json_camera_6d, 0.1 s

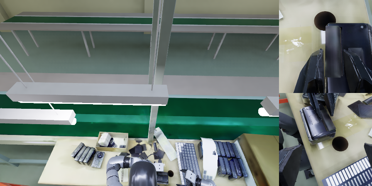R 249 524 847, -74 14 66, 44 -64 63, 79. L 141 534 919, 72 53 45, -10 72 -69, 24. Camera 1073, 0 -69 -72
{"right": {"position": [0.249, 0.524, 0.847], "rotation": [-0.508, -0.756, -0.412, 0.444, -0.640, 0.628], "gripper": 0.079}, "left": {"position": [0.141, 0.534, 0.919], "rotation": [0.692, -0.447, -0.567, -0.099, 0.719, -0.688], "gripper": 0.024}}

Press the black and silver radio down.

{"right": {"position": [0.249, 0.524, 0.847], "rotation": [-0.508, -0.756, -0.412, 0.443, -0.640, 0.628], "gripper": 0.080}, "left": {"position": [0.139, 0.538, 0.921], "rotation": [0.706, -0.435, -0.558, -0.105, 0.716, -0.690], "gripper": 0.036}}
